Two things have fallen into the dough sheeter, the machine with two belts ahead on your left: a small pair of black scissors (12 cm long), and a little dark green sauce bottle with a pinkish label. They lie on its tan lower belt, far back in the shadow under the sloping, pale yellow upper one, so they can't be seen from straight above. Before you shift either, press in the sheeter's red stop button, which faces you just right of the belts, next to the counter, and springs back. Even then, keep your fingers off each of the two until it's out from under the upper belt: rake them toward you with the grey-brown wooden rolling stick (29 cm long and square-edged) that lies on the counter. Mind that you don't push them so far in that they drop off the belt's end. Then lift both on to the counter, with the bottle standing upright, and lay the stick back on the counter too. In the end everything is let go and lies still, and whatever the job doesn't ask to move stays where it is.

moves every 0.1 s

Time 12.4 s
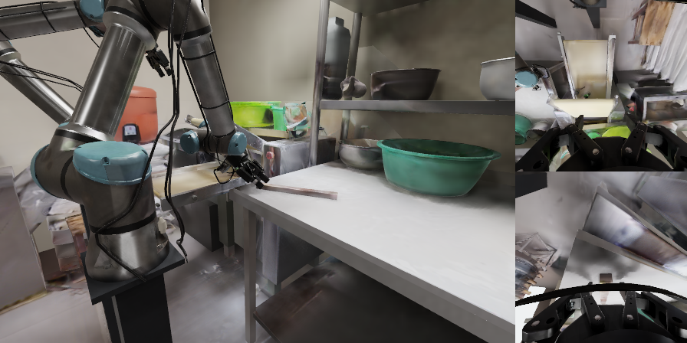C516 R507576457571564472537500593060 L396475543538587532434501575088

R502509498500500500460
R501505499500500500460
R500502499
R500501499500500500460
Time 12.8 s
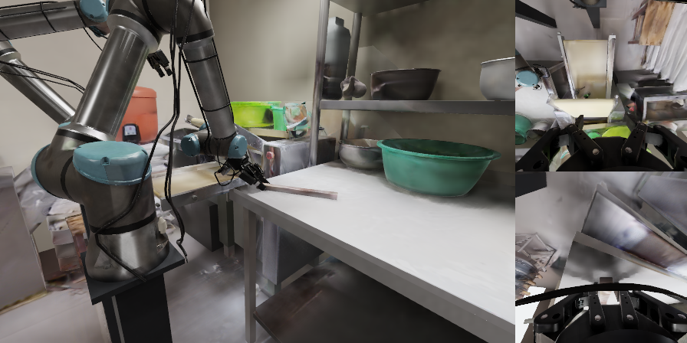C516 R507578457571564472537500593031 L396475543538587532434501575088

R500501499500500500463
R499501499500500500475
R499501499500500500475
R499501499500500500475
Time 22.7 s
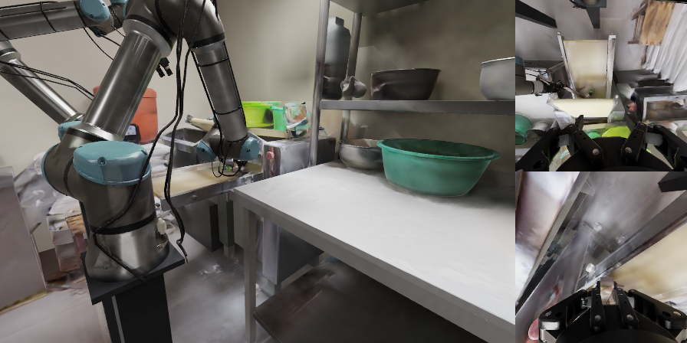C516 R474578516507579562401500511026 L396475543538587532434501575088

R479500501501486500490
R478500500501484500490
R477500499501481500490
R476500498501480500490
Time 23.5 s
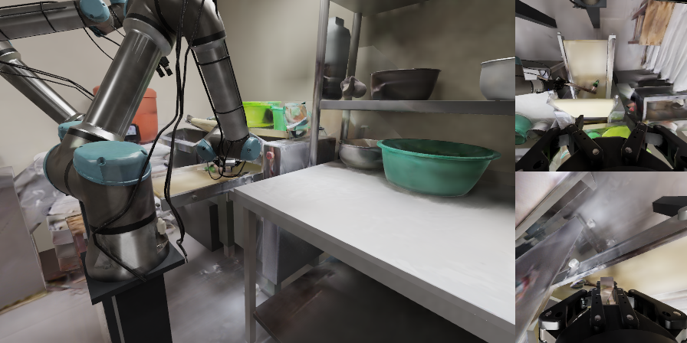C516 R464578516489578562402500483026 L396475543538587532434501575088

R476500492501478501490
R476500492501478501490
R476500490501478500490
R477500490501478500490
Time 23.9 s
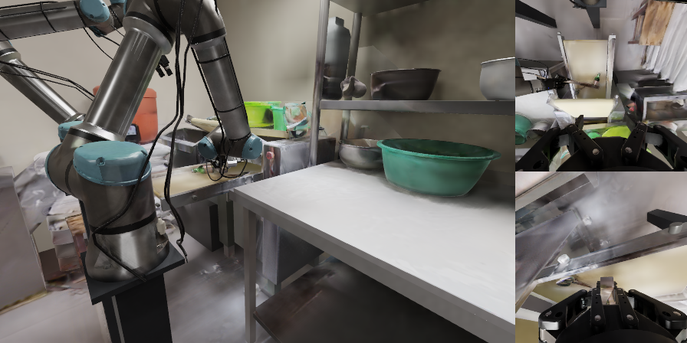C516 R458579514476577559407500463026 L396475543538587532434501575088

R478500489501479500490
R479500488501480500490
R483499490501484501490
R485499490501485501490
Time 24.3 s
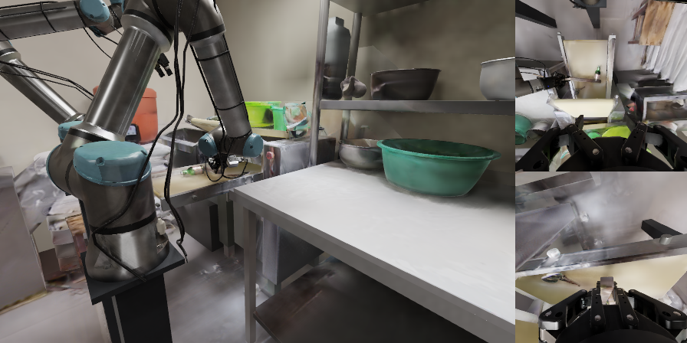C516 R453579511467577555414500448026 L396475543538587532434501575088

R487499491500486501490
R487499491500486500490
R491499493500489500490
R494493495502488501490
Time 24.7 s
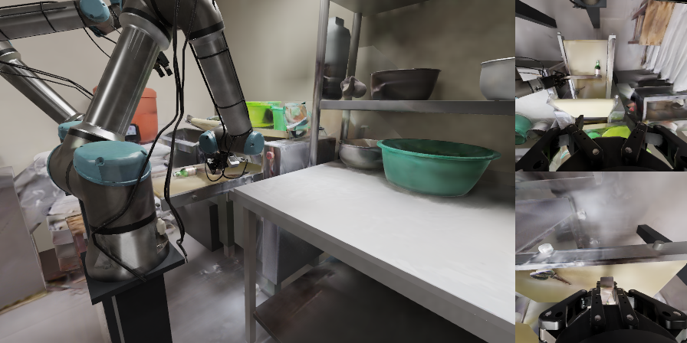C516 R450579509461577551421500439026 L396475543538587532434501575088

R497488495504488502490
R502483498505490503490
R506480501505493504490
R509479503505496504490
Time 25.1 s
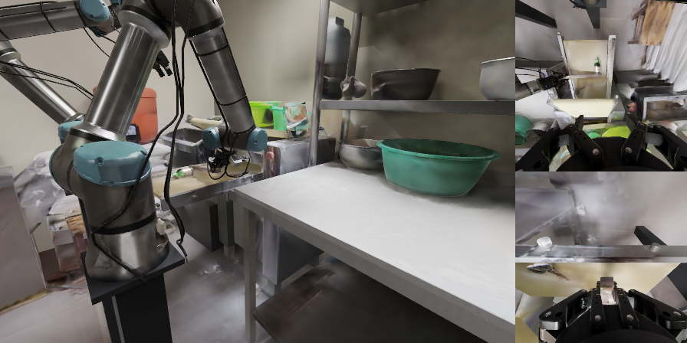C516 R450577508456575549426500433026 L396475543538587532434501575088

R508482504504498504490
R506487503503499503490
R504491502
R502495501
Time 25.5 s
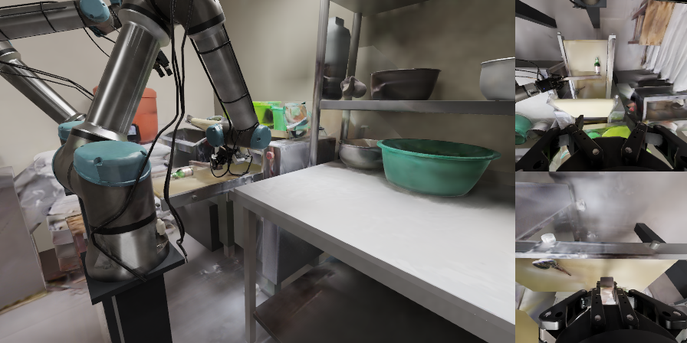C516 R451573509452572551427500432026 L396475543538587532434501575088

R501496501
R501497501
R501498501
hold
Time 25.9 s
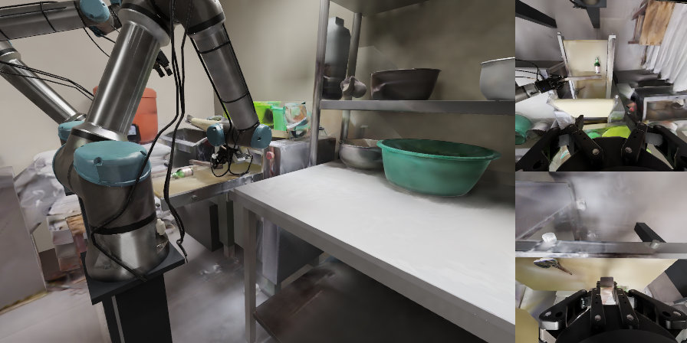C516 R452572509452571551427500432026 L396475543538587532434501575088

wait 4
R519500502499502498490
R567497507496508496490
R630492506491515493490
R621493504492514494490
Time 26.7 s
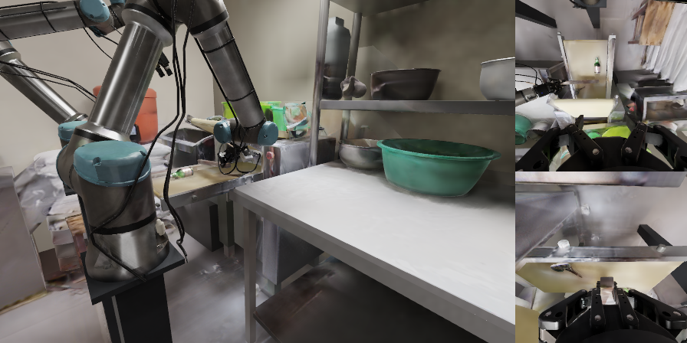C516 R465571511457574552423500436026 L396475543538587532434501575088

R659488494489518492490
R621491491491514494490
R636487481490516494490
R600490482492512496490
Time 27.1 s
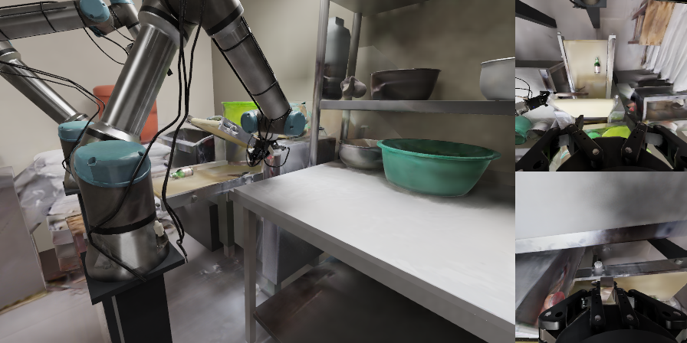C516 R498568509468580551415500447026 L396475543538587532434501575088

R590490480493511496490
R560493485495507498490
R538496489497504499490
R521499494
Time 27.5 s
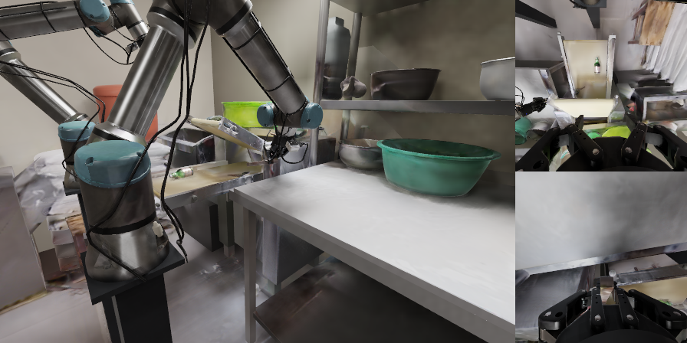C516 R515566506474583549412500453026 L396475543538587532434501575088

R510501497
R505502498
R502502499
R501502499
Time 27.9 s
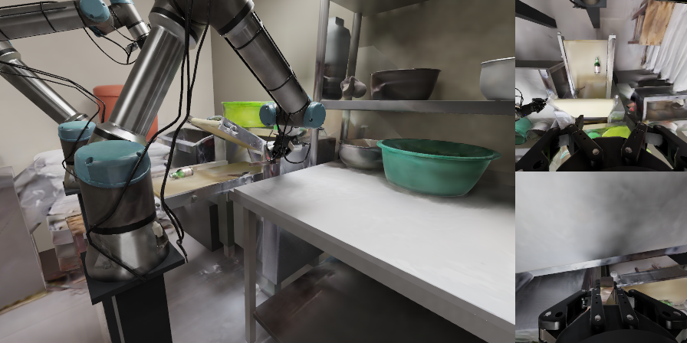C516 R517566505474583549412500453026 L396475543538587532434501575088

hold
hold
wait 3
R499506500497500498490
R499512500494500496490
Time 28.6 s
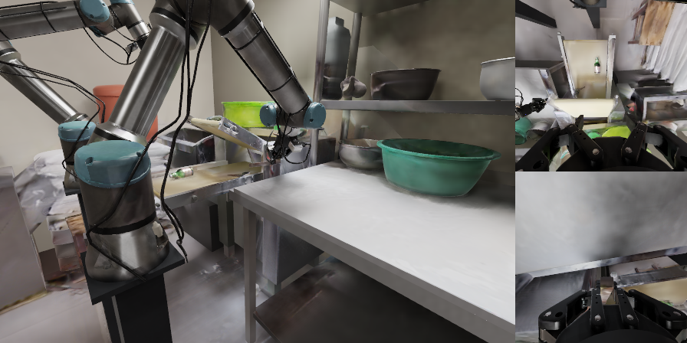C516 R517567505474584548412500453026 L396475543538587532434501575088

R499513500493500496490
R496514498496498497490
R492514496498496499490
R489515493501495501490
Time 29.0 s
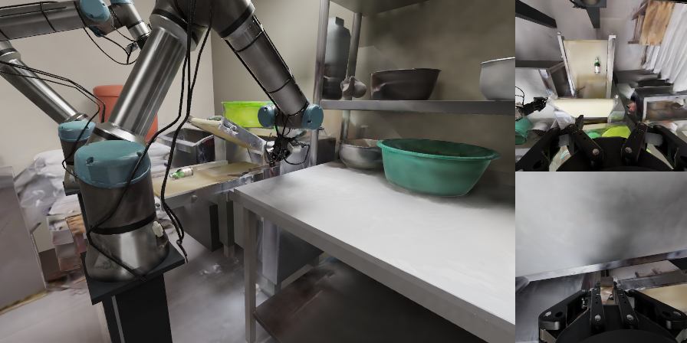C516 R516570504476586544412500452026 L396475543538587532434501575088

R485516491502493502490
R486514492503494502490
R485514491503492502490
R484513492504491503490
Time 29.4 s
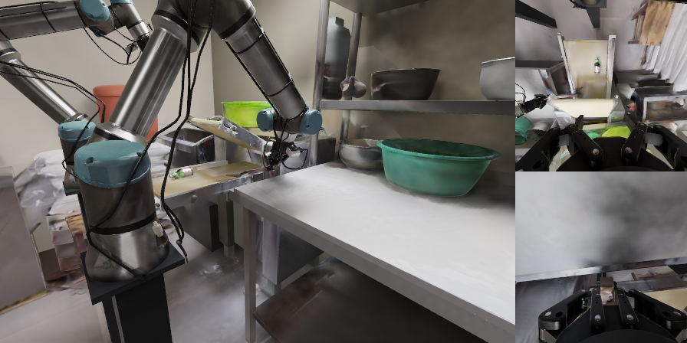C516 R513573502472585545415500447026 L396475543538587532434501575088

R482514491505490503490
R482513492505490503490
R481513493505488504490
R480512495504486504490
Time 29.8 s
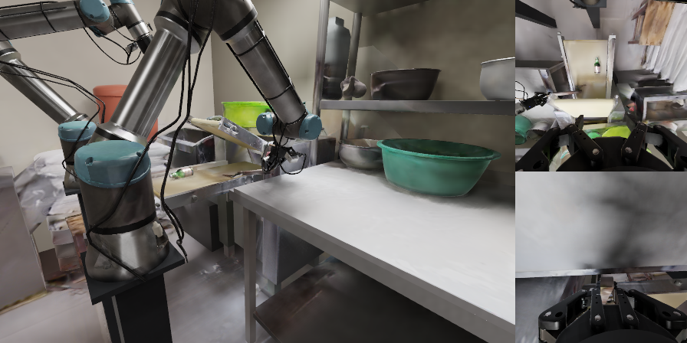C516 R509576501466582545420500440026 L396475543538587532434501575088

R482511497504486504490
R480510497503486503490
R480509498503485503490
R479508498503485503490
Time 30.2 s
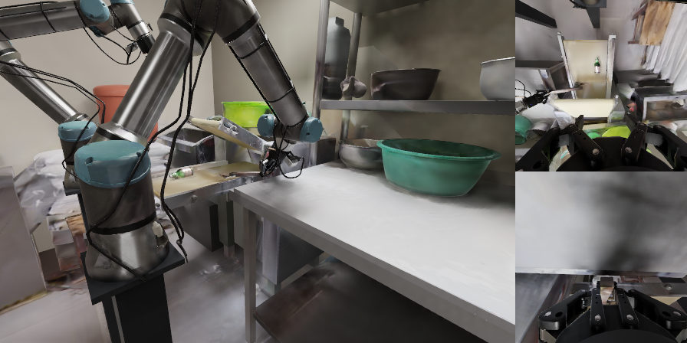C516 R505579500459580543427500432026 L396475543538587532434501575088

R478507496503487503490
R477506494502488502490
R477505492502490502490
R477504491502491502490
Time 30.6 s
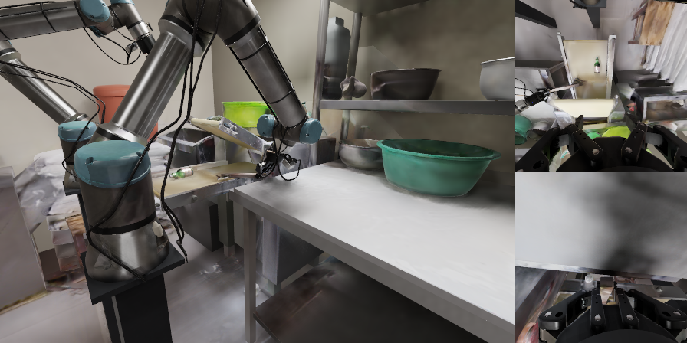C516 R499581498453579540436500423026 L396475543538587532434501575088

R476504490501492502490
R479502491501493502490
R480501491501494501490
R480501490501495501490
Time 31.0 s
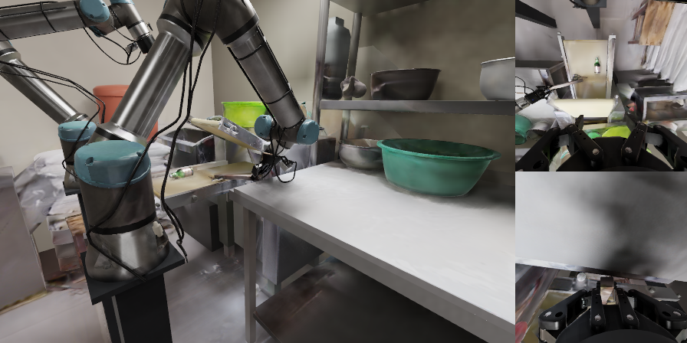C516 R494582496449578537440500420026 L396475543538587532434501575088

R479500489501495501490
R478500488501495501490
R478500488501495501490
R478500488501495501490
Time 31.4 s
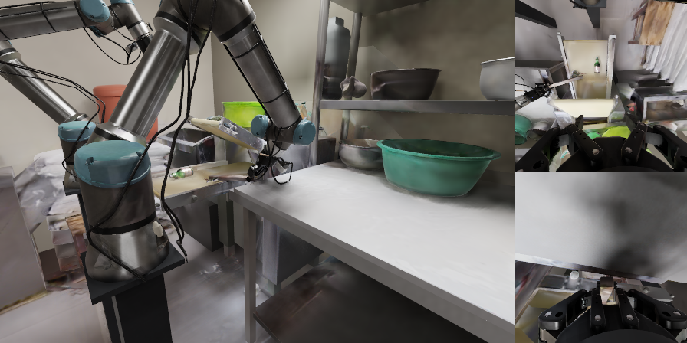C516 R489582493447577536444500417026 L396475543538587532434501575088

R478500488501495501490
R478500488501496501490
R478500488501496501490
R478501488501496501490
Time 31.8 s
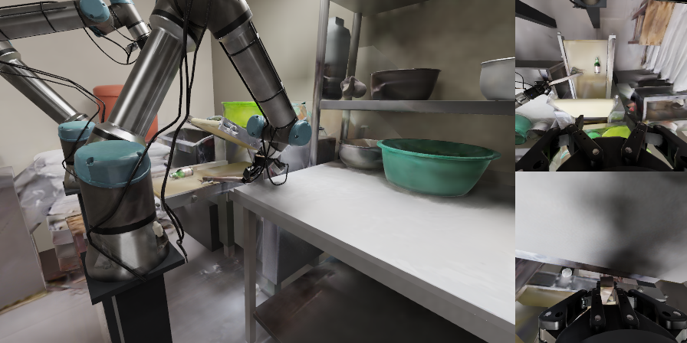C516 R484583490445576534447500415026 L396475543538587532434501575088

R479501488501496501490
R480500489501496501490
R484500491501496500490
R487493493501496501490
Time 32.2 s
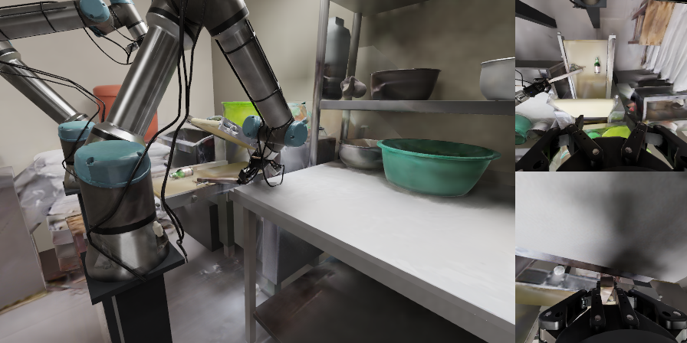C516 R480583488444576533449500414026 L396475543538587532434501575088

R490487494501496502490
R492482495502496503490
R494482496502497503490
R499480500502498503490
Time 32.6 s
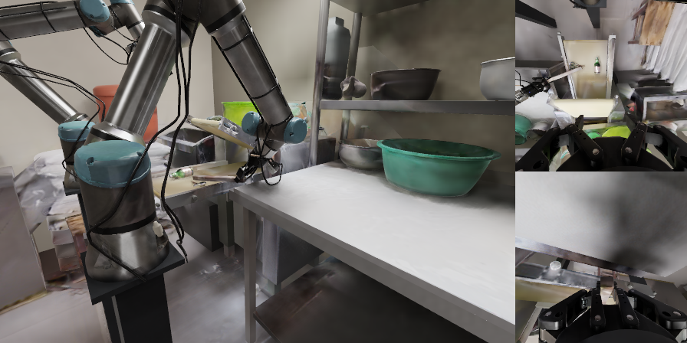C516 R478581486441574532452500412026 L396475543538587532434501575088

R504480502502499503490
R507478505502500503490
R508482505
R506486504
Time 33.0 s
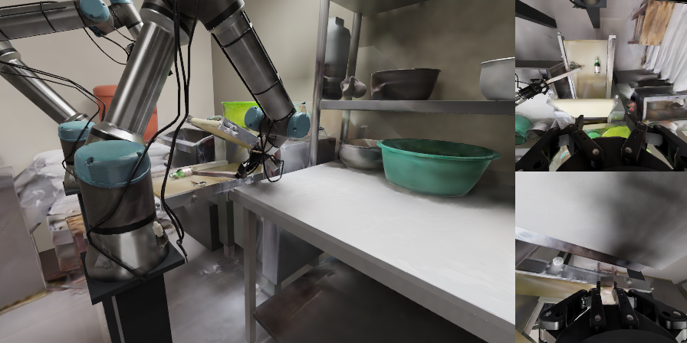C516 R479576487439572532453500412026 L396475543538587532434501575088

R504491503
R503494502
R502496501
R501497501
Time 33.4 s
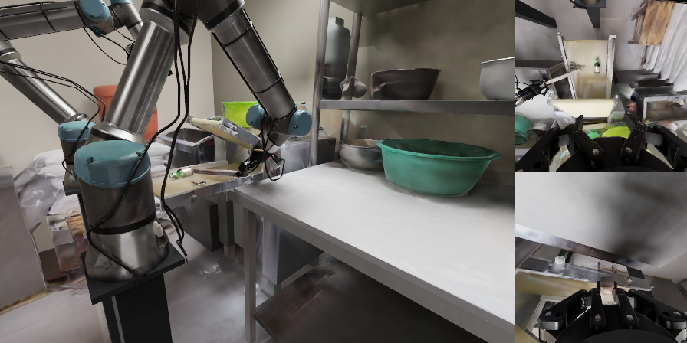C516 R479575487439572533453500412026 L396475543538587532434501575088

R501498501
hold
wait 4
R505500497500501500490
R522498491500505500490
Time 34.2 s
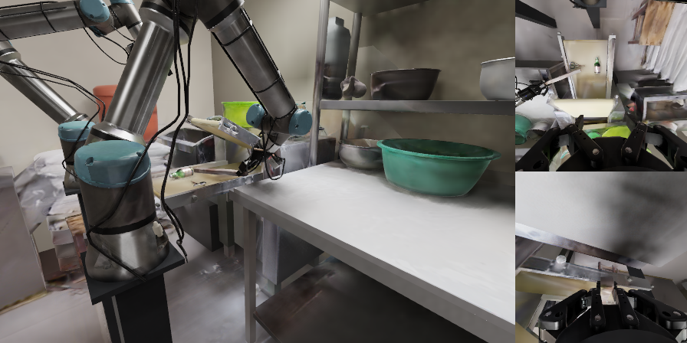C516 R480574487439572533452500412026 L396475543538587532434501575088

R546496480500512501490
R575493465501520501490
R602491446501528502490
R623488426502535503490
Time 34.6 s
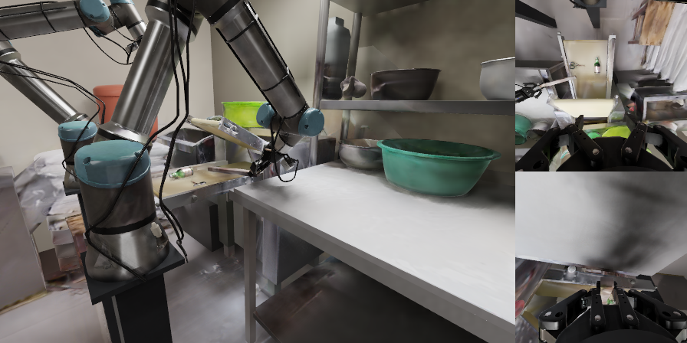C516 R496572480444571542440500420026 L396475543538587532434501575088

R601491436502529502490
R609489419502533502490
R614488402503536502490
R590490418502529502490
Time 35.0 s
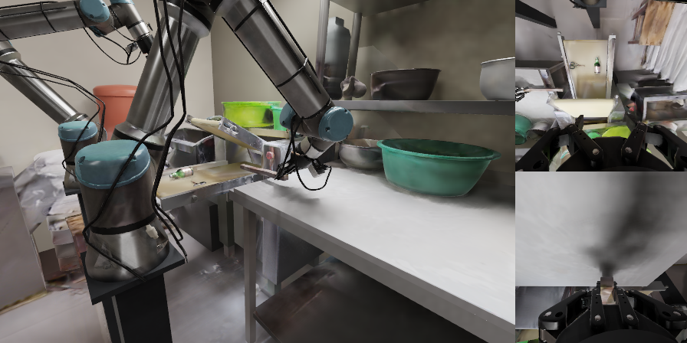C516 R523570462457569558421501439026 L396475543538587532434501575088

R596489398502534502490
R568492422502525502490
R574490402502530502490
R576489384503534502490
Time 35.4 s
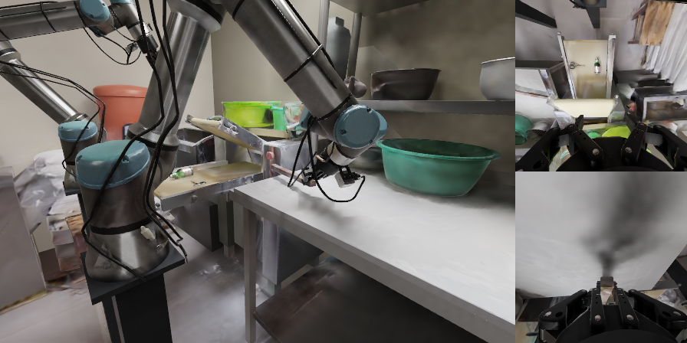C516 R544567440471568568408501460026 L396475543538587532434501575088

R560491404502528501490
R559490391503530501490
R552490387503530501490
R547490385503530501490
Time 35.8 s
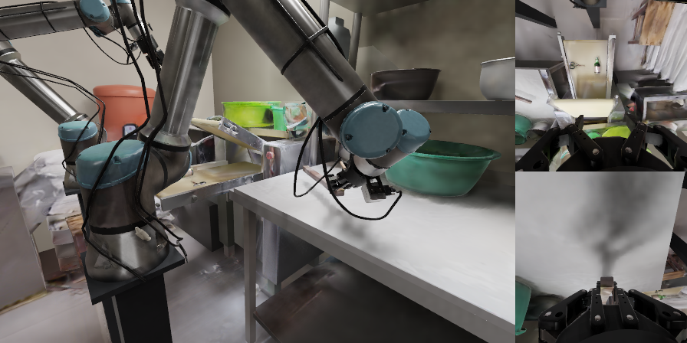C516 R559564414489566574401501485026 L396475543538587532434501575088

R538491393503528501490
R526494416502522501490
R515496444501515501490
R508498467501509500490
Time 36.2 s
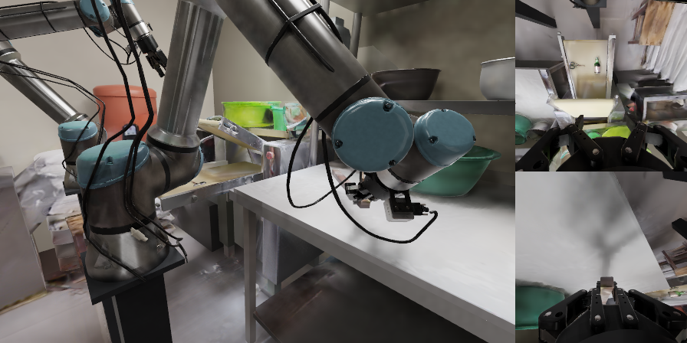C516 R566563392504564576400500504026 L396475543538587532434501575088

R503499484500504500490
R501500493
R500501497
hold
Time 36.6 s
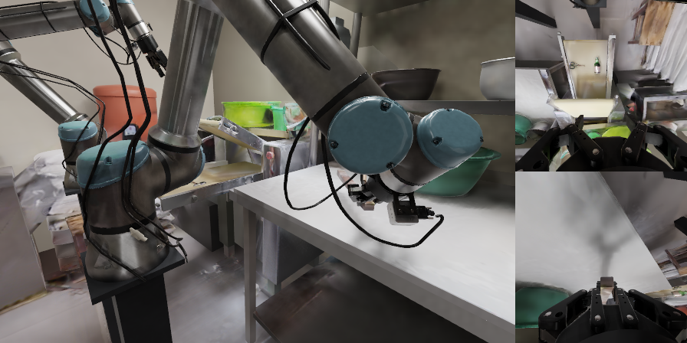C516 R567562389506564576400500507026 L396475543538587532434501575088

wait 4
L502503501
L509513503
L520528506499500501500
L531547510
L540567512498500503500
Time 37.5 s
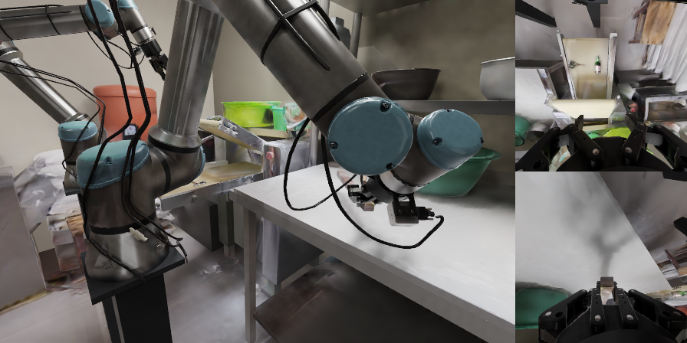C516 R567563389505565576400500507026 L398479544538587532434501575088

L546587513497500503500
L547605512497500504500
L543620510496500504500
L531596506497500503500
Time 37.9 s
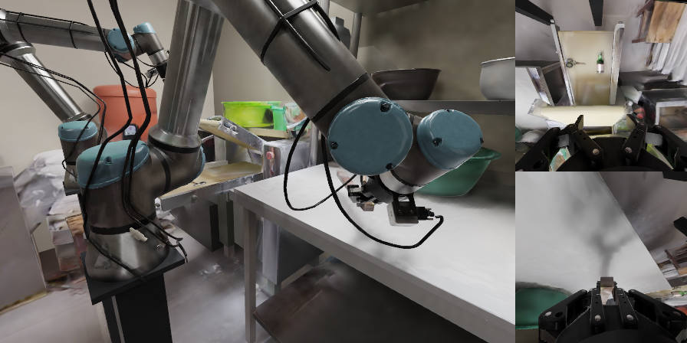C516 R567563389505565576400500507026 L411504547535589530434501575088

L523604502497500504500
L514610498497501504500
L506621494496501504500
L495628489496501505500
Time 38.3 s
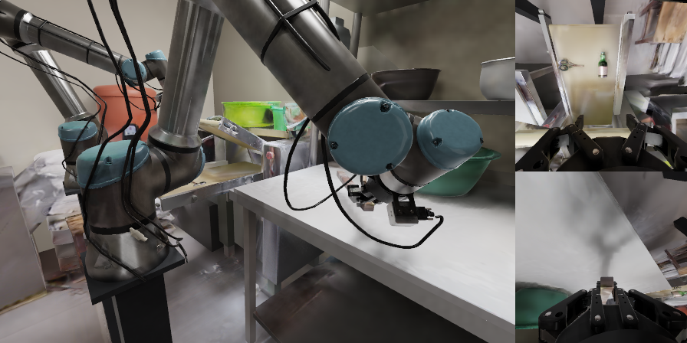C516 R567563389505565576400500507026 L415530547532591527434501575088

L484626485496500505500
L473618481496500505500
L465605478497500504500
L461590478497500504500
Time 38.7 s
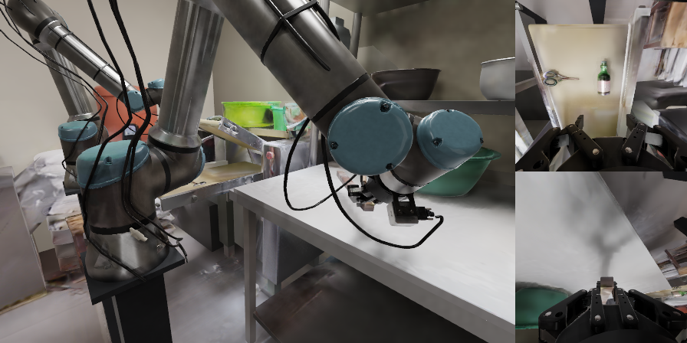C516 R567563389505564576400500507026 L411559544529593525434500575088

L461573479497500503500
L465556482498500503500
L473539486
L482525490
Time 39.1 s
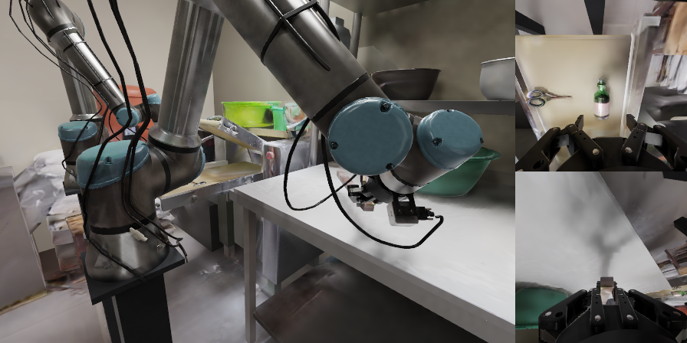C516 R567563389505564576400500507026 L402574539526594523434500575088

L489514494
L494507497
L497504499
L498502499
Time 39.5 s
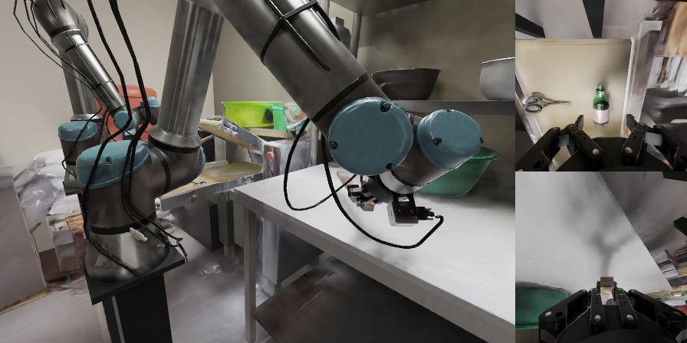C516 R567563389505564576400500507026 L400576538526594523434500575088

hold
hold
hold
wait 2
R500505500 L503505501500500500491
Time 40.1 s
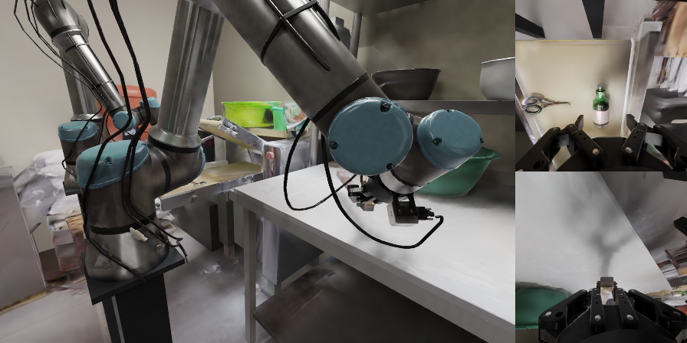C516 R567563389505564576400500507026 L400577538526594523434500575088

R500510500 L506510501500500500491
R500516500 L508516501500500500491
R499517500 L508516501
R499520500 L508518501500500500491
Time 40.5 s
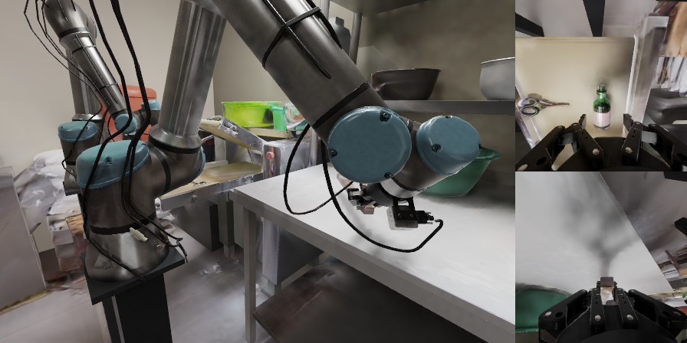C516 R567565389506565576400501507026 L401580538526594523434500575079

R499521500 L507519502
R499522500 L507521502
R499523500 L507522502
R499523500 L506522502
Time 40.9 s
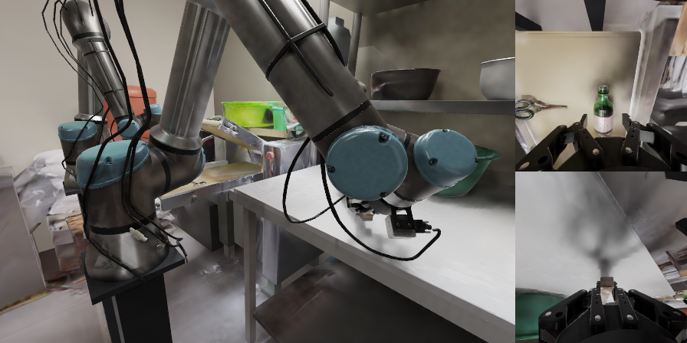C516 R567570389506565576400501507026 L403585538526594523434500575074

R499523500 L505522502
R499523500 L505523503
R499523500 L504522503
R499517500500500501530 L503517502500500500460
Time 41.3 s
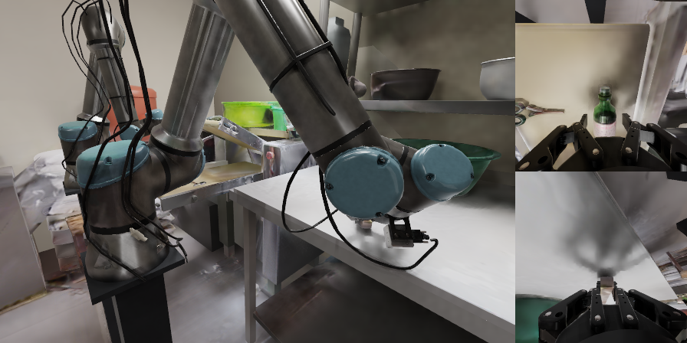C516 R567575389506565576400501507026 L404590539526594523434500575074

R499512500500500501530 L502511502500500500460
R499508500500500501530 L501506501500500500460
R499505500500500500530 L501503501
R499503500500500500528 L501501501500500499460
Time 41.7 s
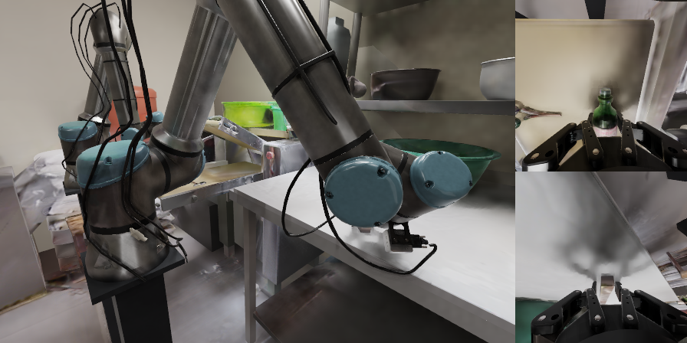C516 R567577389505565576400500507049 L404592539526594523434500575048

R499502500500500500513 L501500501500500499460
L500500501500500500460
L500500500500500500460
L500500500500500500460
